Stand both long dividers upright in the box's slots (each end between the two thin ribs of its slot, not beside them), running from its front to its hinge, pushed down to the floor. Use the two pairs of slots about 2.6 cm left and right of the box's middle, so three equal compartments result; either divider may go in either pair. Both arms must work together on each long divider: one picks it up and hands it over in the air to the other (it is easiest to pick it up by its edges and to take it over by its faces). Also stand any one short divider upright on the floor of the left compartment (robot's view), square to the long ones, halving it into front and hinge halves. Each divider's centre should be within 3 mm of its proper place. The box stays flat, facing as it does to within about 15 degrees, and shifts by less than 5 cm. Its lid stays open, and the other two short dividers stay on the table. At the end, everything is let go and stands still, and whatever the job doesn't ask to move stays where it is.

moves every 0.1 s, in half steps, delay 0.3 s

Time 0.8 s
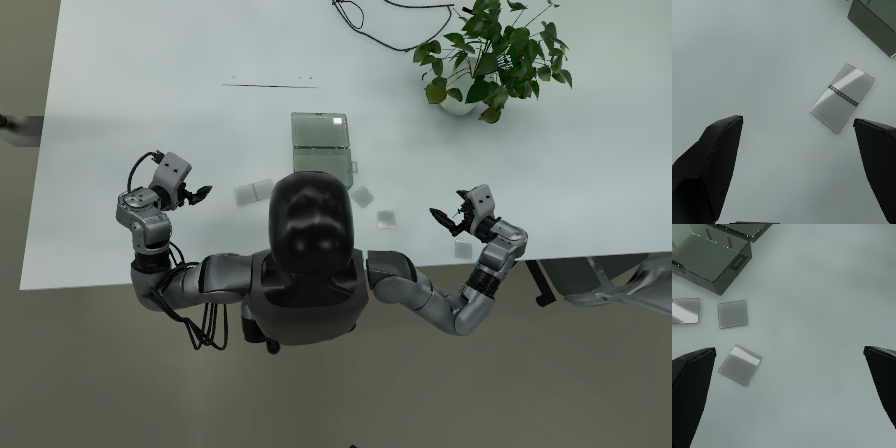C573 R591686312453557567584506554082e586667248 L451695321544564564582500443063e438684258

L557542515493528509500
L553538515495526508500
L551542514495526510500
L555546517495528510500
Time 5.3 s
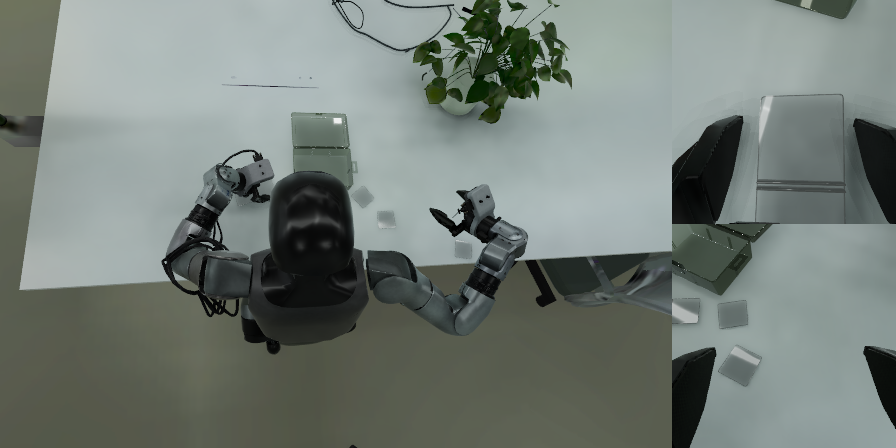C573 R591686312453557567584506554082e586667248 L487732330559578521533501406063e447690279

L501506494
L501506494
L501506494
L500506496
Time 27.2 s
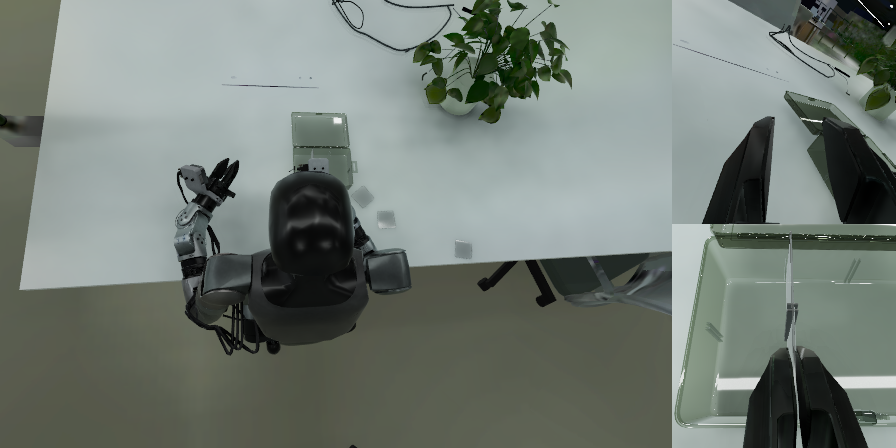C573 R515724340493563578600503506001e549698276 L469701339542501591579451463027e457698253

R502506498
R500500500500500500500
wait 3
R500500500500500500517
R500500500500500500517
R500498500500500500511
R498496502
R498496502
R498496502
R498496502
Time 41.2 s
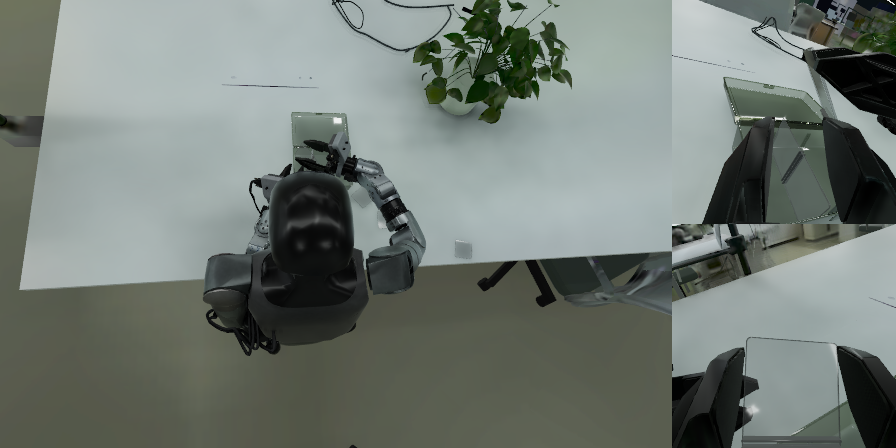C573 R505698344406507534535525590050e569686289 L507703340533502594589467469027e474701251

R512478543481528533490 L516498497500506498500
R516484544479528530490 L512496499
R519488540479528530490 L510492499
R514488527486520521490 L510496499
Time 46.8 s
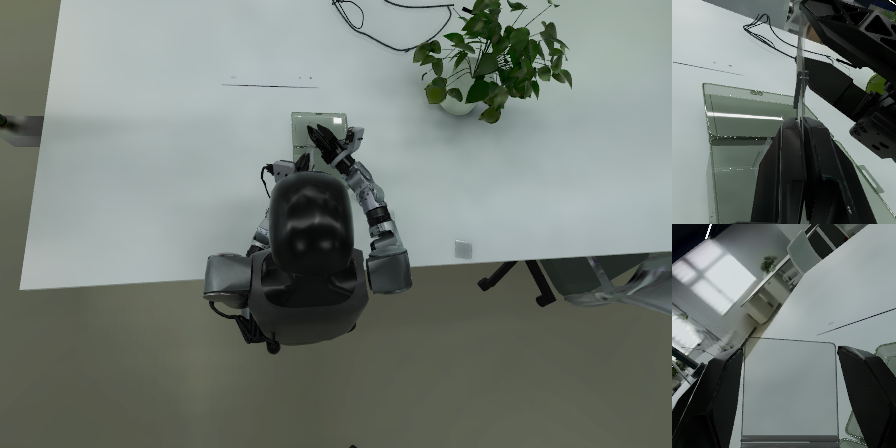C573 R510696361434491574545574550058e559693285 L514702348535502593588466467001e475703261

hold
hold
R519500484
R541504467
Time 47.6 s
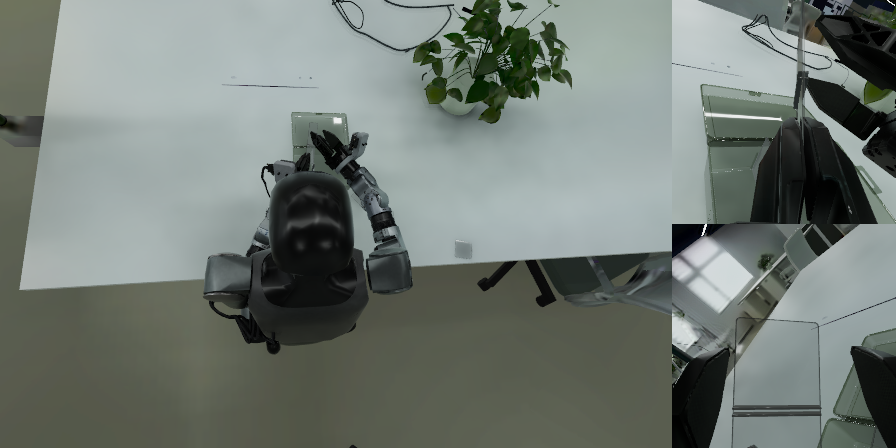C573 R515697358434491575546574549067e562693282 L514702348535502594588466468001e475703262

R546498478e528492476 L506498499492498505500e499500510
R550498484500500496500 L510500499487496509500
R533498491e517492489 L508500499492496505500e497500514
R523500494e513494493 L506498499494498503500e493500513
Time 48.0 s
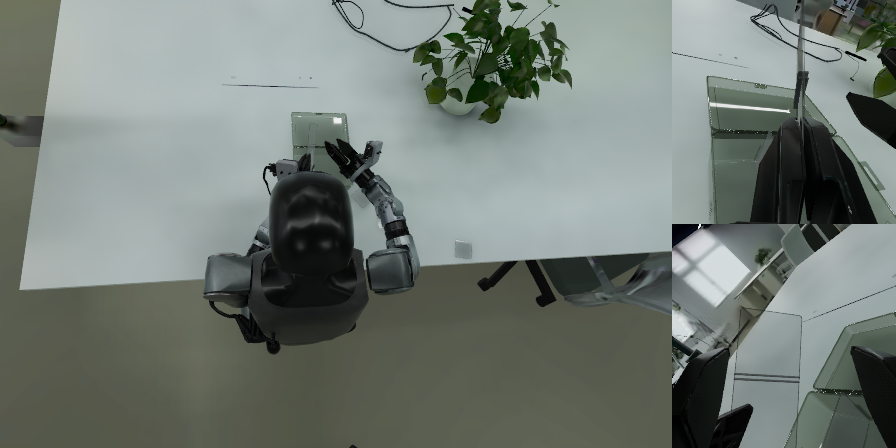C573 R524698353433494574548572549067e568692277 L514703348532509594590467473001e475703262

R535500491500500496500 L508502499490496505500
R537502493e519488490 L508498499492498503500e501500514
R555506489499500492500 L514500497487496507500
R539504491e517490489 L508502499491496507500e501498516
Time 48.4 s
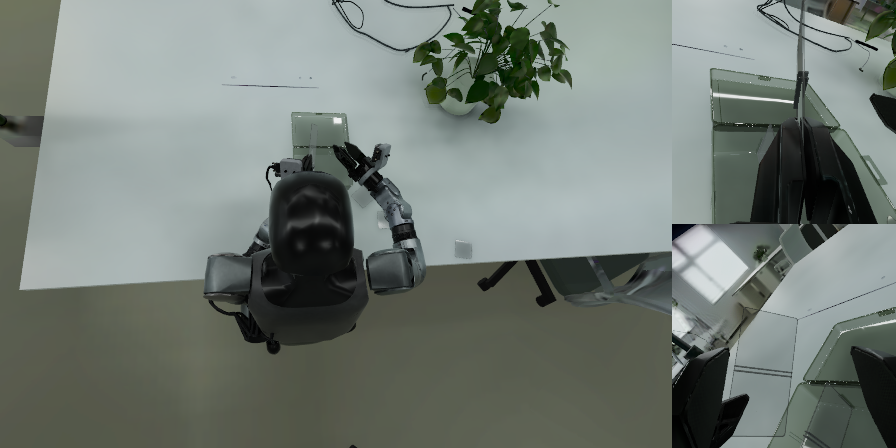C573 R529698351433495574549571550067e571690274 L515703347529515594592469477001e475703264

R529504494e511492491 L506500501494498503500e495498516
R541504495498502496500 L510502499489496507500
R539506495e515488493 L510500499492496505500e505498516
R559508493497502492500 L516502495485496507500
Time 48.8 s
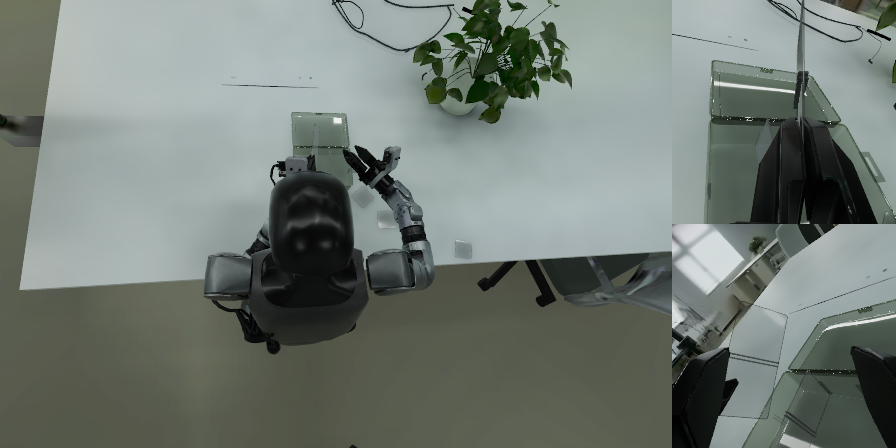C573 R535699349432498573552569551067e575688273 L517703347526521594594470481001e476702266

R543504494498502496500e515486493 L508504497490496505500e505498516
R532504497e511490493 L506500499494498503500e499498516
R543504496499504494500 L508502499491496507500
R541504495499504494500e513488493 L508500499492496505500e506496519
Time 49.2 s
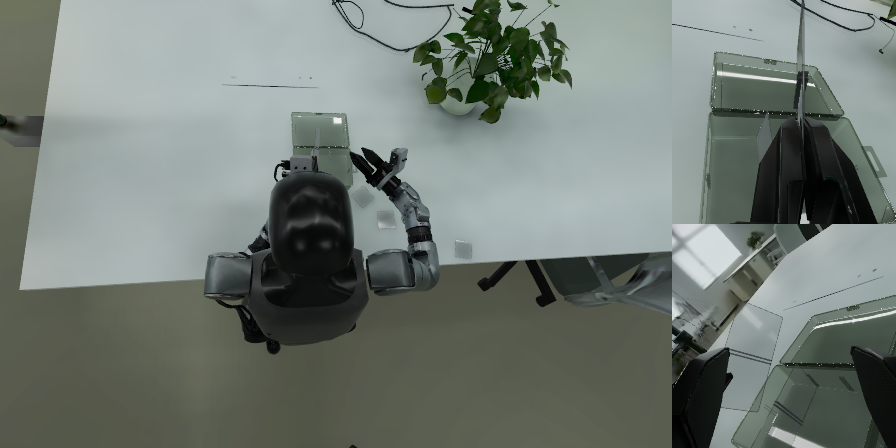C573 R541700348431501572554567551067e577686272 L519704347523529593595473485001e477702270

R532502499e508492495 L508502499494498503500e501496516
R546504498499502492500 L510508499487496507500
R542506498499502492500e512486497 L510504499490496505500e510496519
R532504499499504494500e508490497 L506506501494498503500e501496516
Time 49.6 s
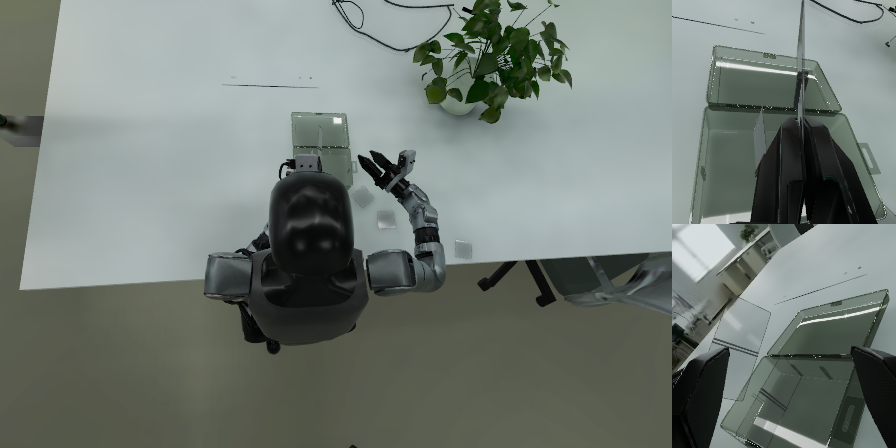C573 R545701347431504572556565551067e579684272 L520704346520533592596475488001e478701272

R516502499e502498496 L498508502e485498513
R514500501e502498496 Le487498515
R542504498499502490500 L510502499492496505500
R542504498499502490500e510486499 L508502499492496505500e510494519
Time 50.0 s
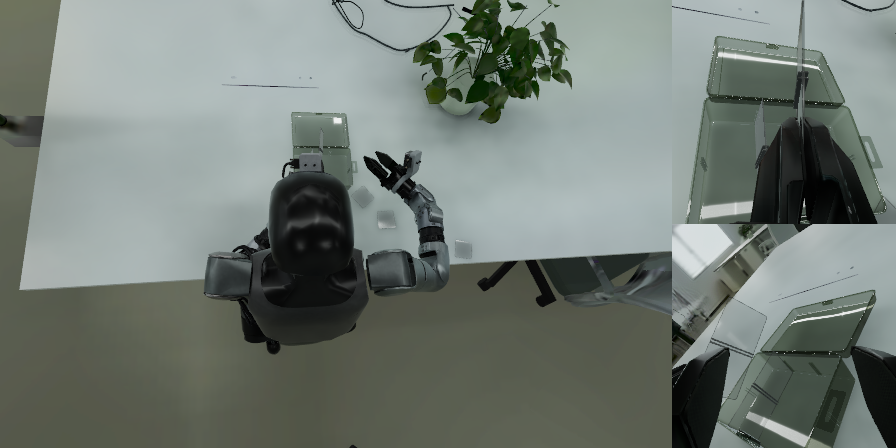C573 R549701347431505572558564551067e580683272 L521705346518538591597477491001e479701275

R530506499499502494500e506492499 L504504500494498505500e500494518
R512502499e502498498 L496506502e487496517
R539506495499502492500 L508504501490496505500
R536504497499502492500e508488501 L508502501492496503500e508492519
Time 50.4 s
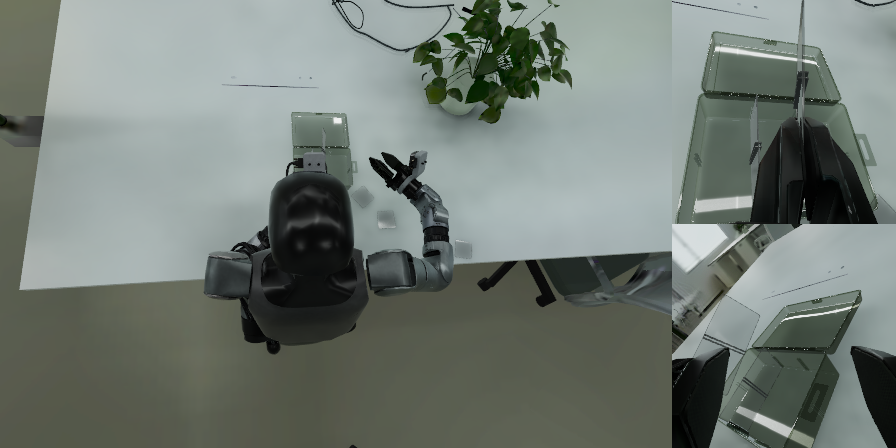C573 R553701346431508572560562551067e582681272 L523704346516540590597477492001e479700277

R528504498499504494500e506492499 L504504500494498503500e501494516
R514500501e502498498 L494506501e487496515
R534504499499502490500 L508504501492496505500
R534504499501502490500e508490503 L506502501492496505500e508490519
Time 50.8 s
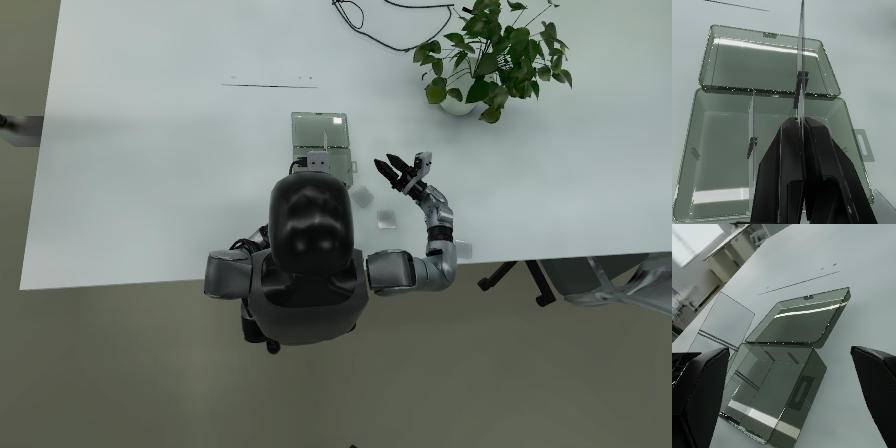C573 R557702346431510572562560550067e583680272 L524705345514545588598480494001e480699280

R526502500501502492500e504492502 L504504500494498503500e500492518
R512498501e502498502 L494504503e487494515
R530500501501502492500 L504504502494496503500
R530500503501502494500e505492506 L504502502494494503500e507492515
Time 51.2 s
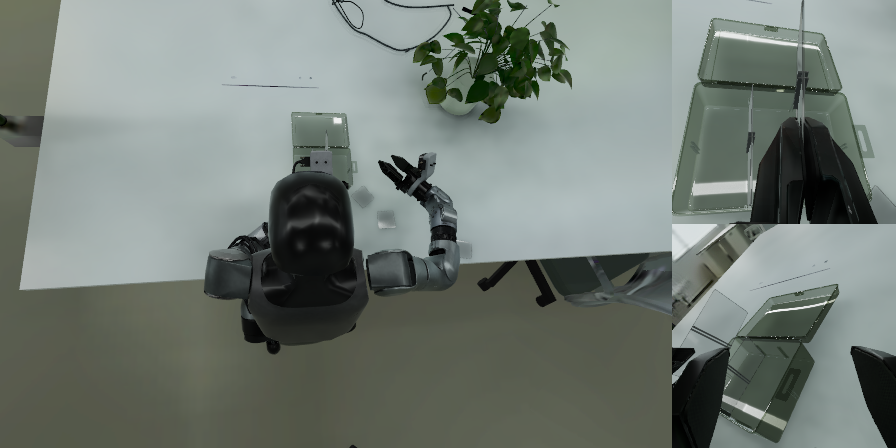C573 R560703345432513572564559550067e583679272 L525705345512548587598482496001e480698283

R524500502e504494504 L502502502496496504500e501492516
R528500500501502492500 L500504502494496505500
R524500500501500492500e506492504 L500502502496496504500e505492512
R532502501499502490500 L504504502494494505500
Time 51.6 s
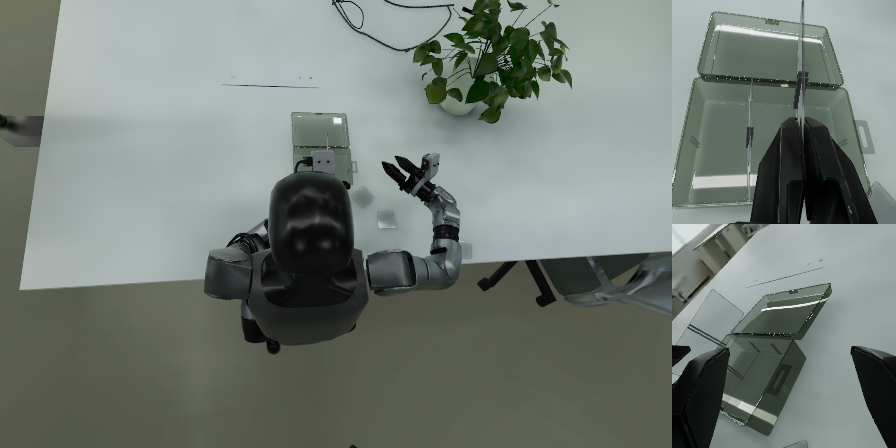C573 R562703345432514572565557550067e584678273 L526706344511551586599483498001e480697285

R522502500499502494500e504492504 L500502504496496504500e505492514
R528502500499502492500 L502502504494496503500
R520500500e504494504 L498500504496496504500e499492514
R516500501 L498500504
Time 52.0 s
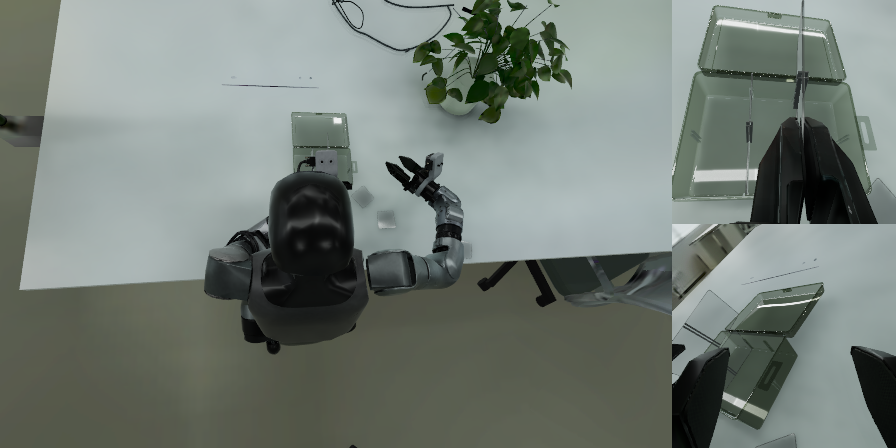C573 R566704345432517572567555550067e584677273 L527707344508553584599485500001e481696287

R510498501 L496500506
R510498501 L494500505
R510498501 L493500507
R510498501 L496498506
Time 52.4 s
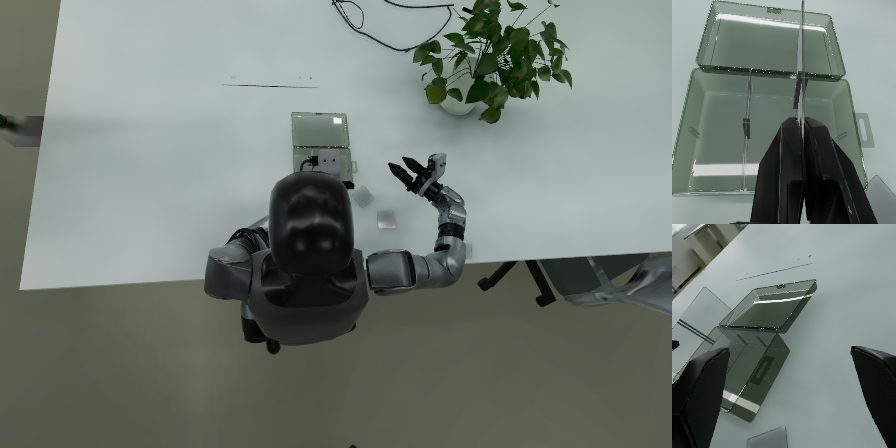C573 R567704345432519571568553550067e585676274 L528707344507556583599487501001e482695288

R508498501 L498498504
R504496502
hold
hold
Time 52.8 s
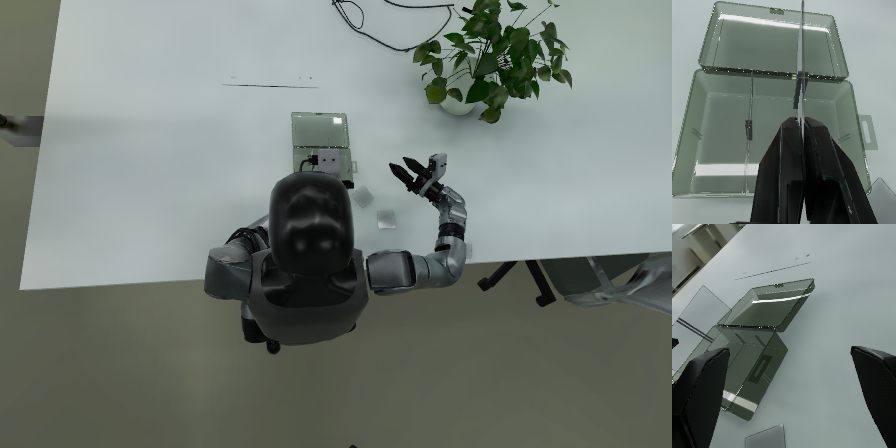C573 R568704345433519572568553550067e585676274 L527707344506556583599487501001e482695289

Re500500500 Le496498504
L506506499496498502500
Re500500500 L506506497e503496506
L510510495494498503500
Re500500500 L506506497e503494506
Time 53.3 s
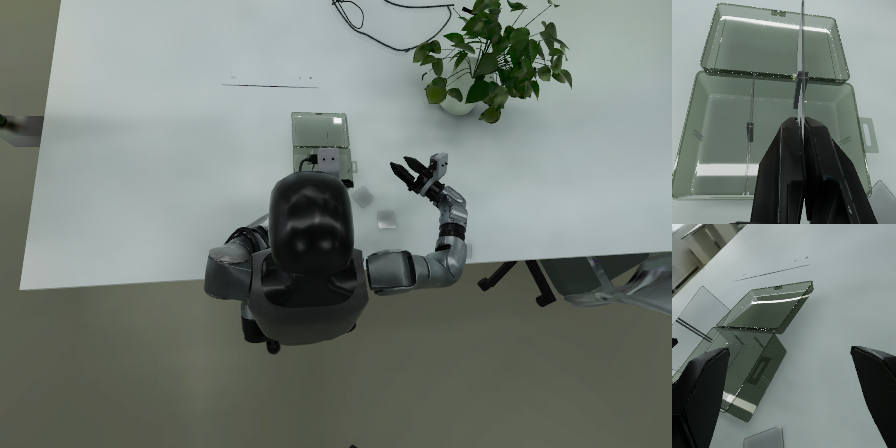C573 R568704345433519572569553550067e585676274 L527707345505556583599487502001e482694289

L508508497496498504500
Re500500500 L506504497e501494508
L508506497496500502500
Re500500500 L506504497e501494508
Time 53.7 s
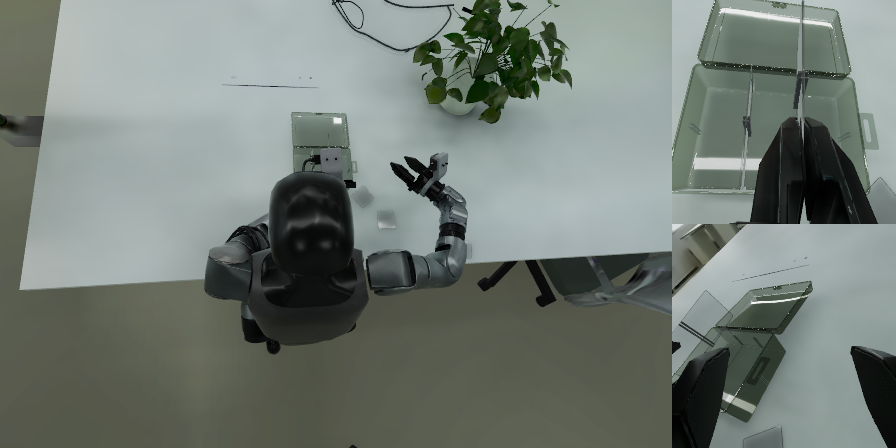C573 R569704345433519572569553550067e585676274 L528708344503558581599489504001e483693290

L508508497494498501500
Re500500500 L506504497e505494506
L506506497496498504500
Re500500500 L504504498e501494506
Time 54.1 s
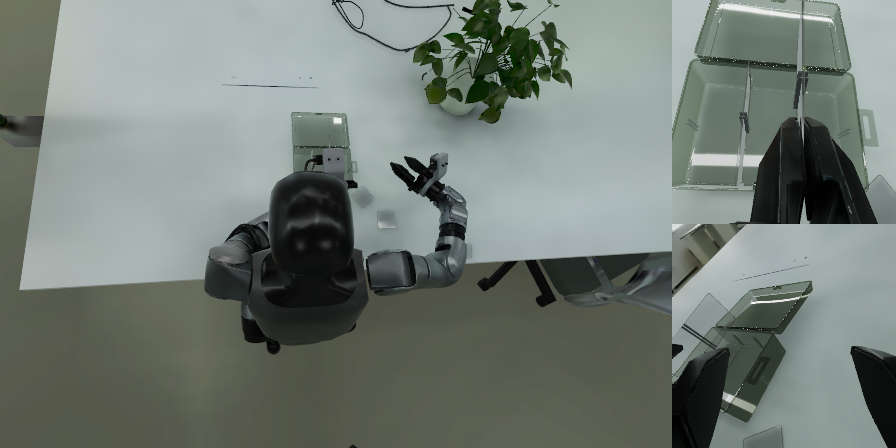C573 R569704345433519572569553550067e585676274 L529709344502560580599490505001e484692292

L506506499496498504500
Re500500500 L506504499e503494506
L504506498
L502504498
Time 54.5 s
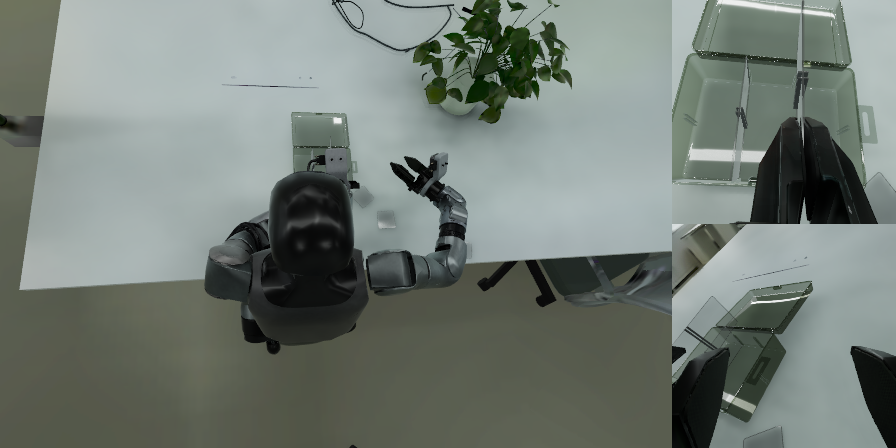C573 R569704345433519572569553550067e585676274 L530709344500561579599491506001e485691293

hold
hold
hold
L506502497497500508500
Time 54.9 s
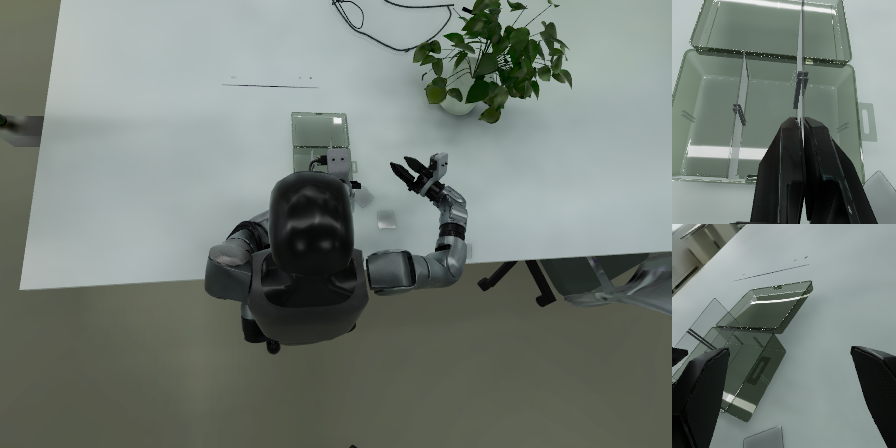C573 R569704345433519572569553550067e585676274 L530710344499562578599492507001e485691293

Re500500500 L506502497497500508500e509492507
L509502493495500514500
Re500500500 L504504494495500510500e507490507
L504508496497500510500
Re500500500 L500508498499500506500e501494506
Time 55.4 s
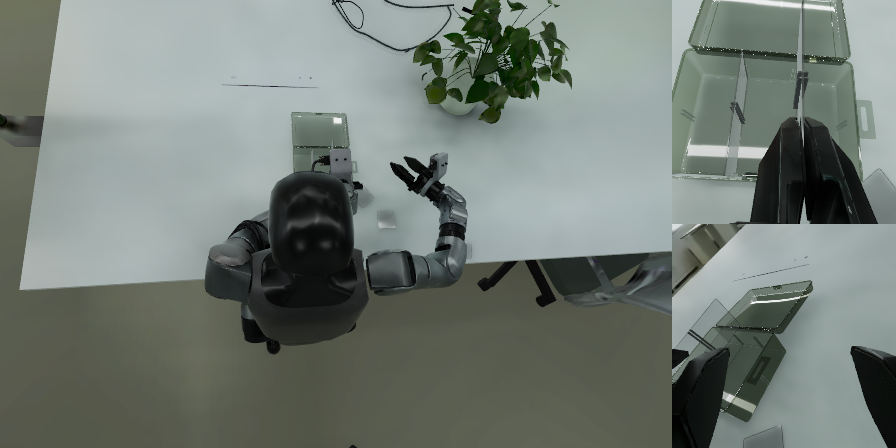C573 R568704345433519572569553550067e585676274 L531710343498563578600495507001e487690294

L502510500499500506500
L504506500499502506500
Re500500500 L502504500e501494506
L504504498
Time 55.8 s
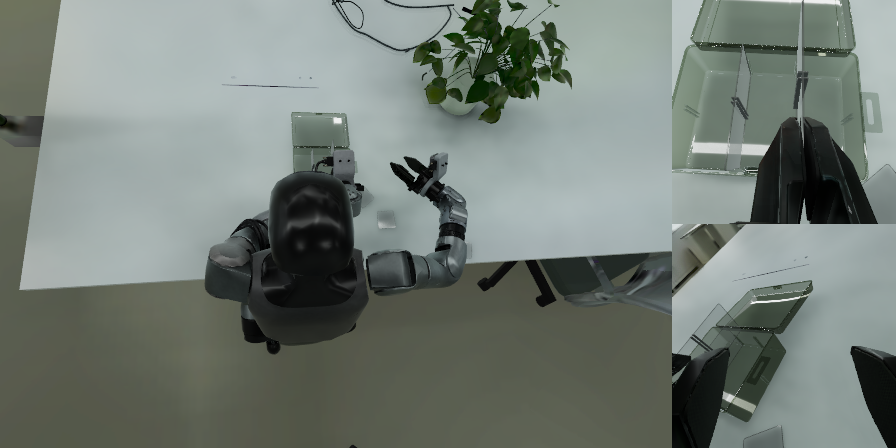C573 R568704345433519572569553550067e585676274 L532712343494564576600501507001e488688294

L504508498500500504500
Re500500500 L502508500e504496502
L502508500
L502508500
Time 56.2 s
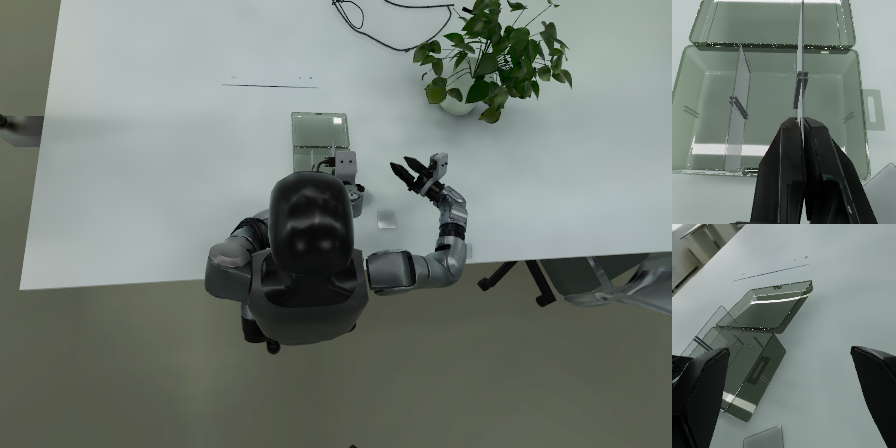C573 R568704345433519572569553550067e585676274 L532713342493564576600503507001e489688295

Re500500500 L500504500e502500500
L500504500
hold
hold
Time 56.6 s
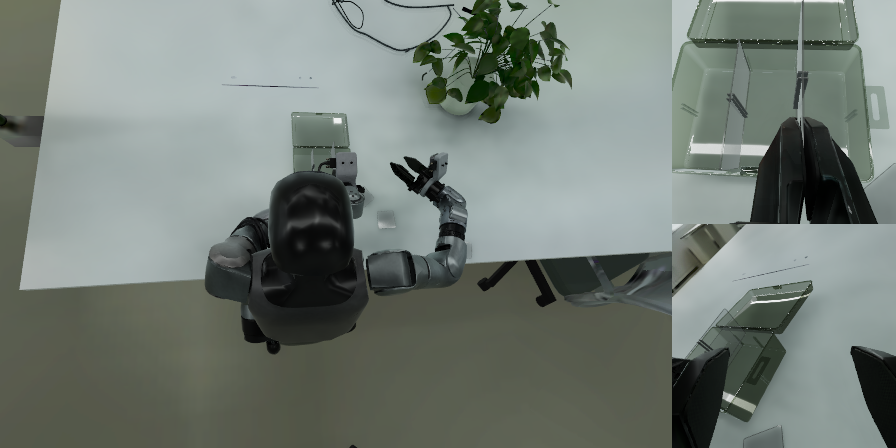C573 R568704345433519572569553550067e585676274 L532714343492564576600505507001e489687295

hold
hold
L500504500
L500506500
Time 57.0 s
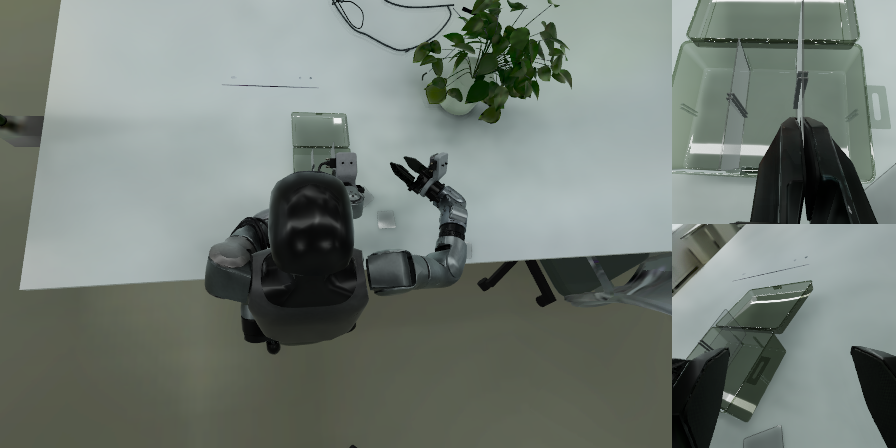C573 R568704345433519572569553550067e585676274 L532714343492564576600505507001e489687295

L500506502
Re500500500 L500504502e500498502
L500504502
L500504500
L500504502
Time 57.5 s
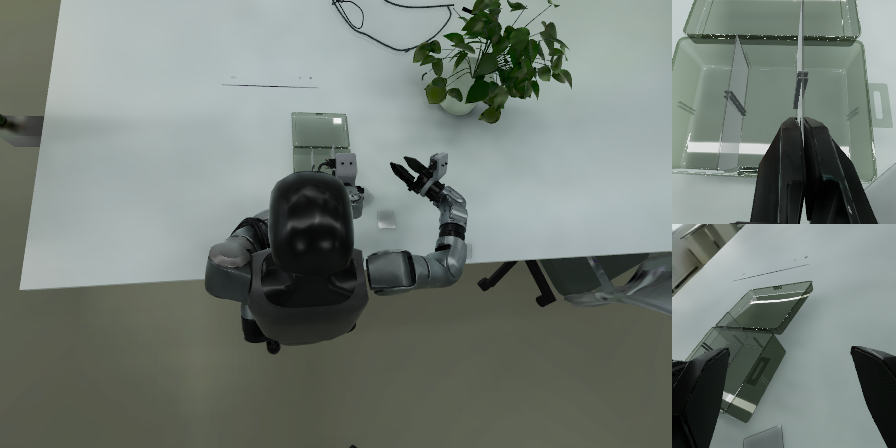C573 R568704345433519572569553550067e585676274 L532716342492565576600505507001e489688295

Re500500500 Le500500500
L498504502
L498504500
L498506500
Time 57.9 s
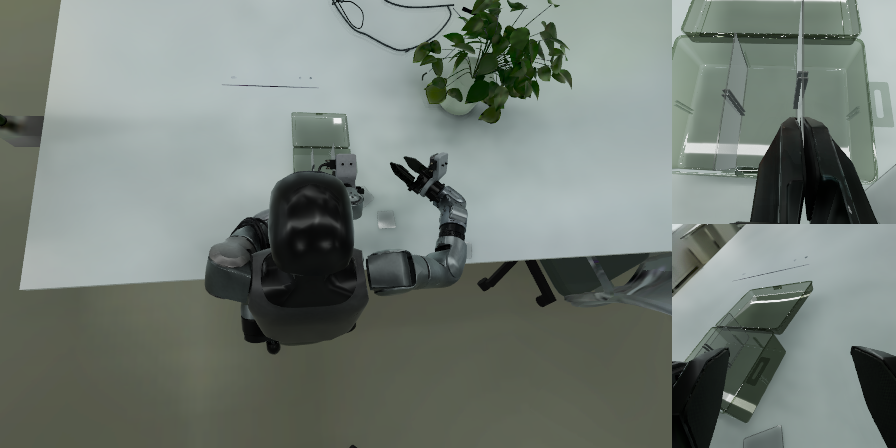C573 R568704345433519572569553550067e585676274 L532716343492564576600505507001e489688295

Re500500500 L498504502e500498502
L498504502
L498504502
L500504502
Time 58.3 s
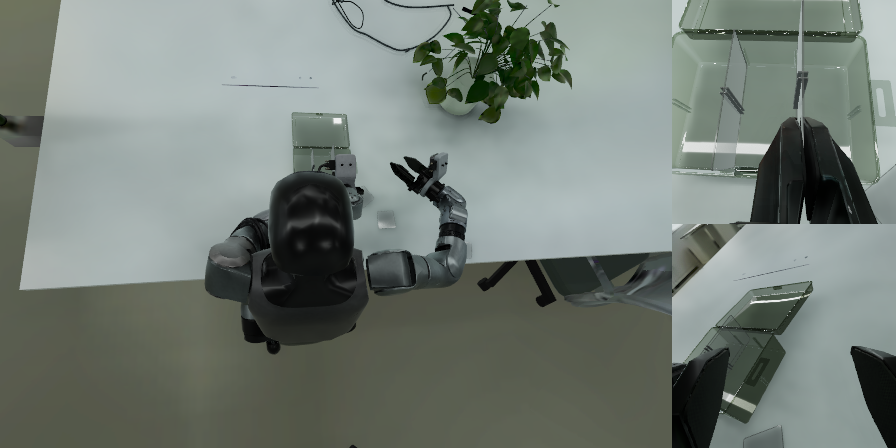C573 R568704345433519572569553550067e585676274 L532717342492565576600504507001e489688295

L500506502
Re500500500 L500504502e502498500
L500504502
L500506500
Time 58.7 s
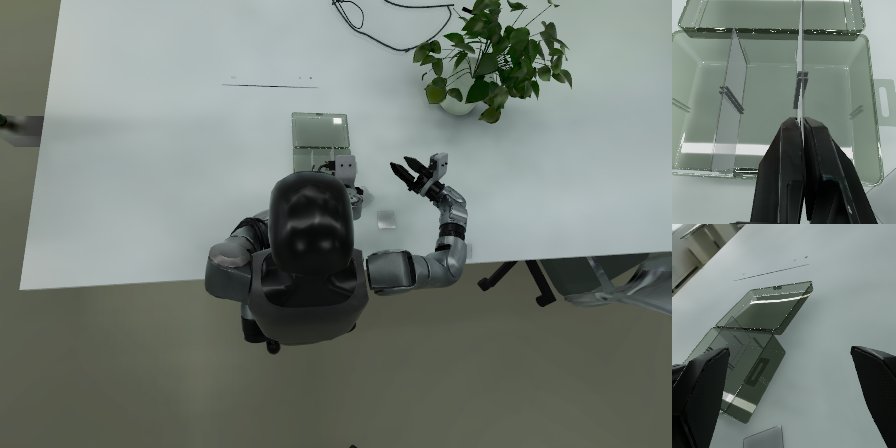C573 R568704345433519572569553550067e585676274 L532718343492564576600505507001e489688295

L500506500
Re500500500 Le500498500
L500506500
L500510500
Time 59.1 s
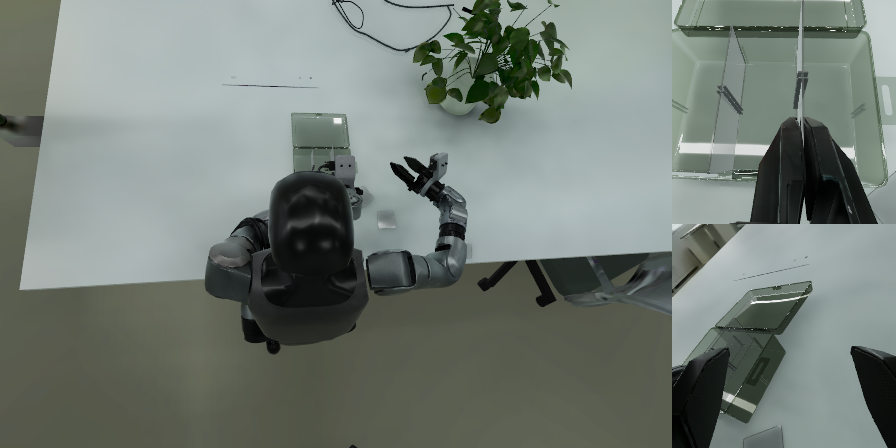C573 R568704345433519572569553550067e585676274 L532719343492564576600505507001e489688295

L498508502
Re500500500 L498504502e500500500
L500506500
L498510500
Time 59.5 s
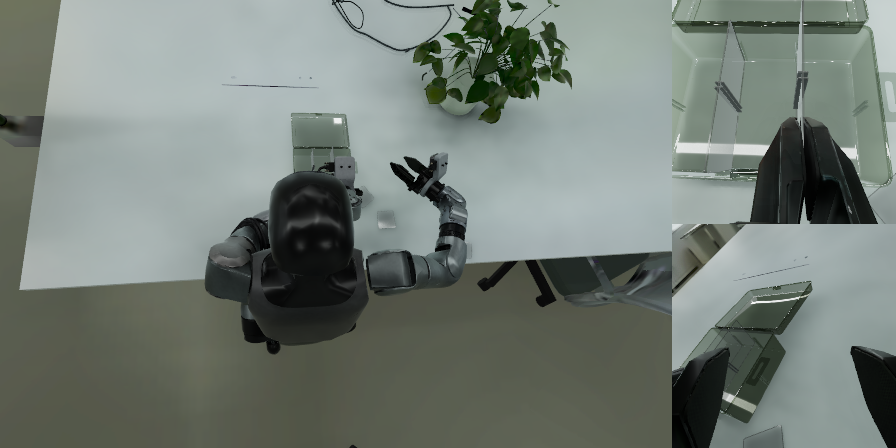C573 R568704345433519572569553550067e585676274 L532720343492564576600505507001e489688295

Re500500500 L498510500e502498500
L500504502
L500508502
Re500500500 L500504502e502498502
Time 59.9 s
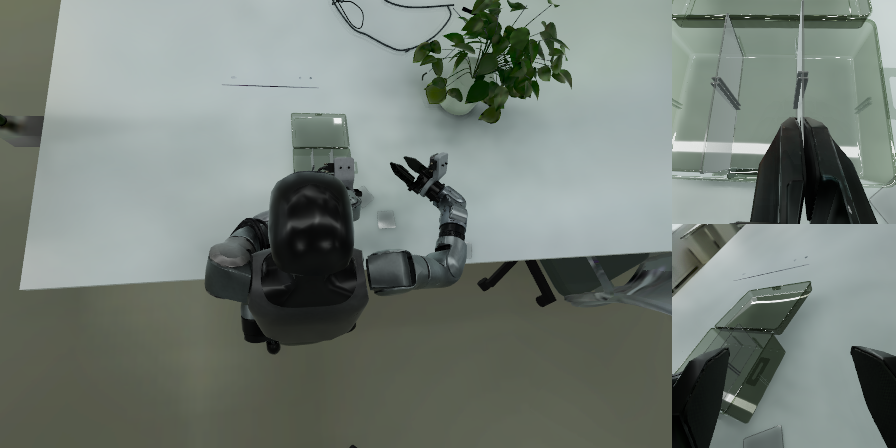C573 R568704345433519572569553550067e585676274 L532722342492565576600504507001e489688294

L500506502
L500506500
L500508502
Re500500500 L500506502e502498500
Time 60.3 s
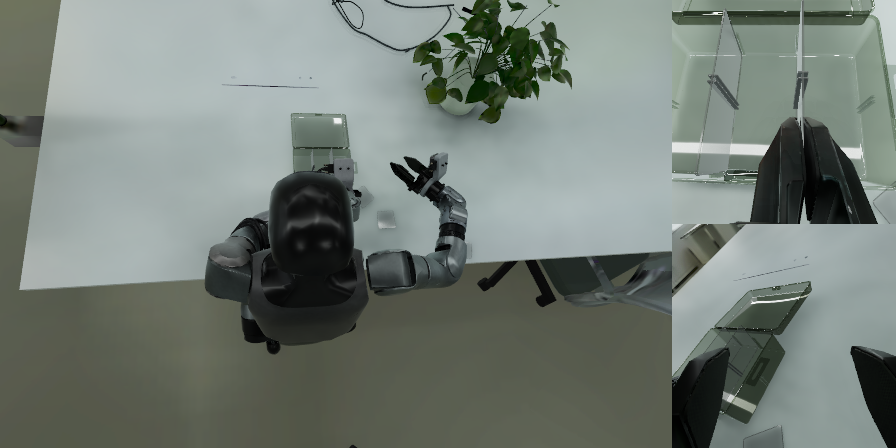C573 R568704345433519572569553550067e585676274 L532723343492564576600505507001e489688294

L500508500
L500506500
hold
hold
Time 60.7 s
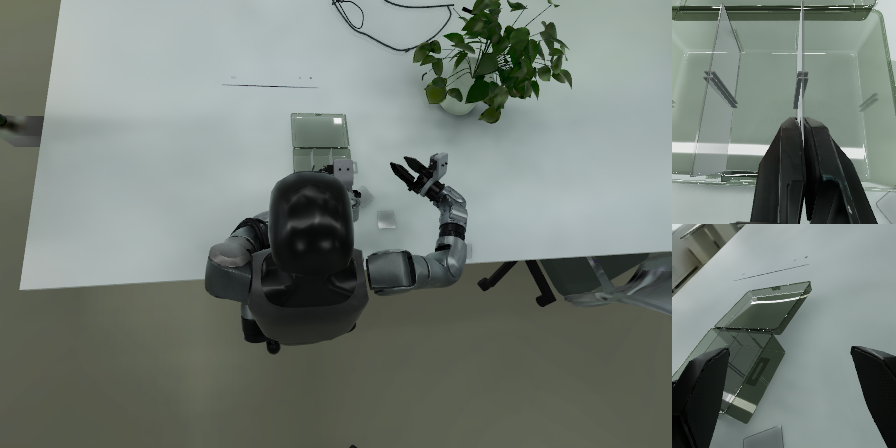C573 R568704345433519572569553550067e585676274 L532724343492564576600505507001e489688294

hold
hold
L500502500500500502517
L500502500500500502517
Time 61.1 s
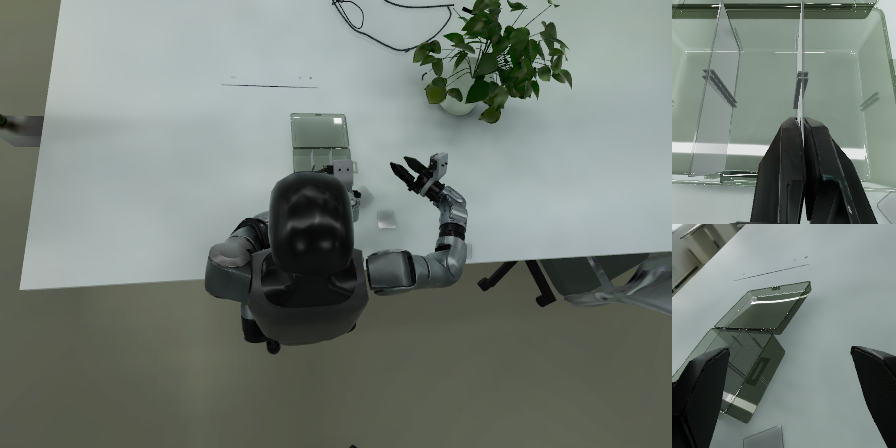C573 R568704345433519572569553550067e585676274 L532724343492564576600504507001e489688294

L500500500500500502512
hold
hold
hold
hold
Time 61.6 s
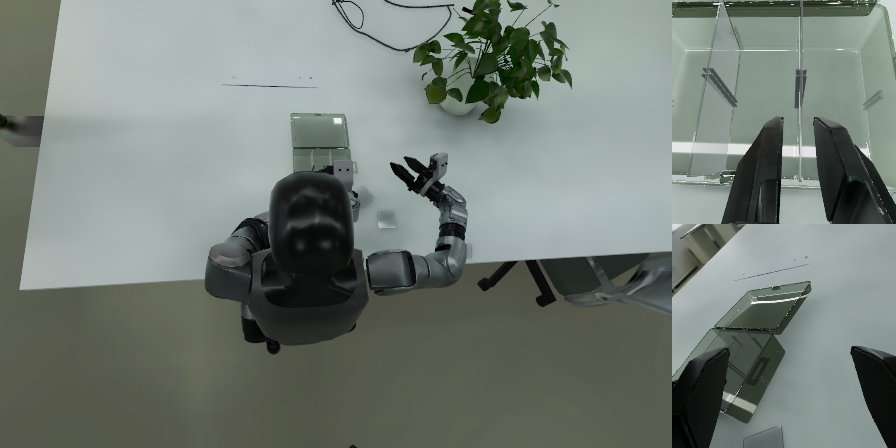C573 R568704345433519572569553550067e585676274 L532725343491564576600505507016e489688294

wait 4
R500500500500500500496 L493476493
L485454487
L469442483500504496500
Re500500500 L477460488e473518490
L486478495e487514489
L498488502
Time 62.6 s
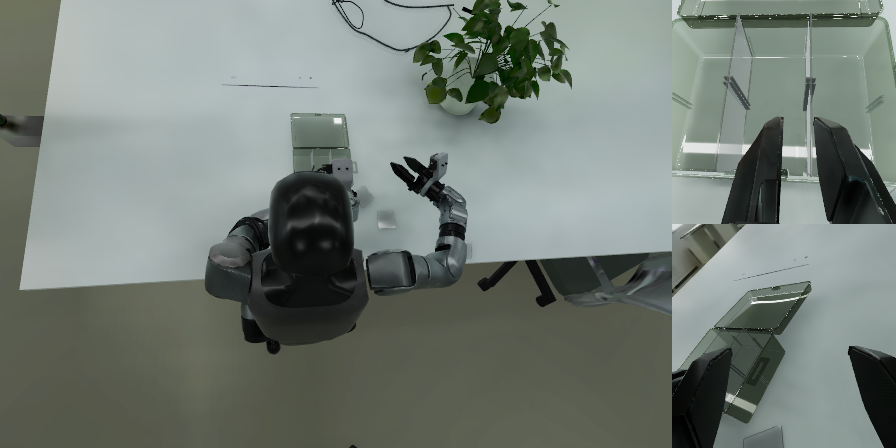C573 R568704345433519572569553550064e585676274 L530721342490564576600506507016e487688295

L498496502
hold
R502500498 L470488499503504494509
L444478495505512490509
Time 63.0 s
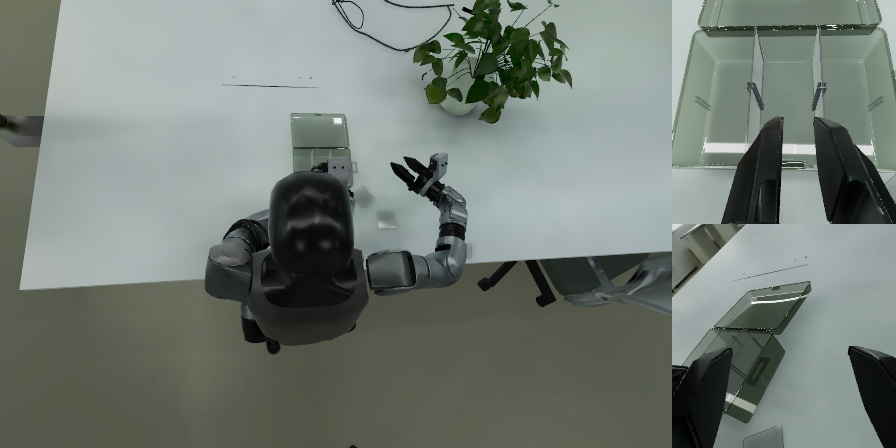C573 R568704345433519572569553550064e585676274 L528717340493565576600505505016e483690294

R502502498 L446474495505514488505
R502502498 L457470490503518484500
L449470490501520484500
L449474490501516486500e434504476
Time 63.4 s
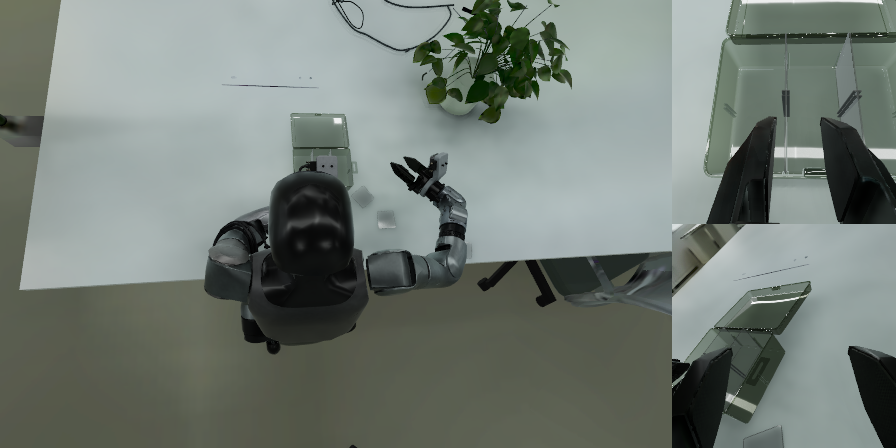C573 R568704345433519572569553550064e585676274 L521716341493564577600504505024e478692293

L455472488501518484500e434500470
L447470491501518484500
L444472495503516488500
L448476494501520484500
